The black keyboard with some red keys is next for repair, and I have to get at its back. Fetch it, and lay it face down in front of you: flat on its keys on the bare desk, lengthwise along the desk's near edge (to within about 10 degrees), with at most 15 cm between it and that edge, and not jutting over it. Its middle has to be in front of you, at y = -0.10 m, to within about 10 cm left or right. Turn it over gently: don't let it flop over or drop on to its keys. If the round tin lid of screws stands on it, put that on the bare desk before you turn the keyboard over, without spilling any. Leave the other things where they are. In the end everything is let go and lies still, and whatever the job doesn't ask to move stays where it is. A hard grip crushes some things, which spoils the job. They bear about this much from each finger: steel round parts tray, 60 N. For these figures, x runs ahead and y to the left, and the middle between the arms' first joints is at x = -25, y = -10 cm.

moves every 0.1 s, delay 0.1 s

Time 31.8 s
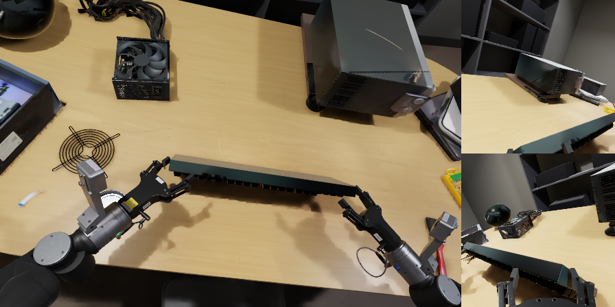C561 R598649305438501578574533559071e672597203 L499649315569508572570468437071e430590213

R488499480490497502500e505482495 L510501478490503499500
R489498481490497502500 L511501478489503500500
R489499481489497503500 L511502478488504500500
R488501480487497503500 L511505476486504500500
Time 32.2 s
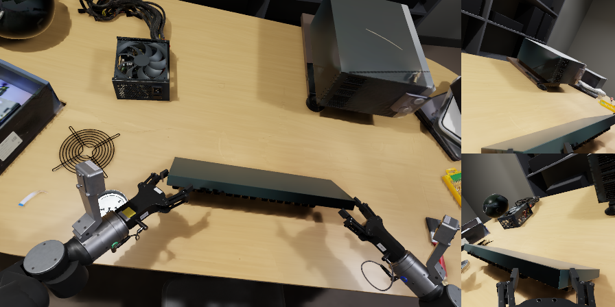C561 R598651299438514577574544552071e675588202 L498652308569522569570458443071e428580212

R487503479485497503500 L510507475484503500500
R487506479483497504500 L510509476482503500500
R486507480481497504500 L511510478481503500500
R486508483484496503500e497493489 L511510482484503500500
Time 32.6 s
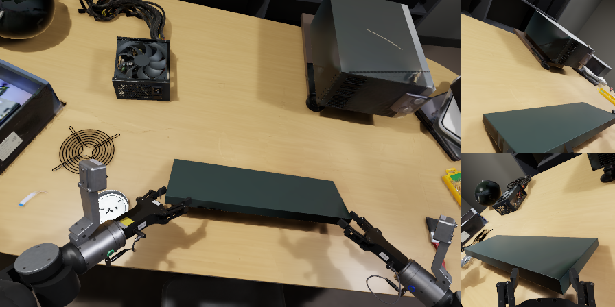C561 R597656293438529573573555540071e676581203 L498657301568538563571447454071e427573211

R487508486488496504500e494503485 L512510485487503499500
R489506491493498504500 L513509487492503498500
R489505494497498503500 L514507490496503497500
R489504493499498502500 L514506491498503497500
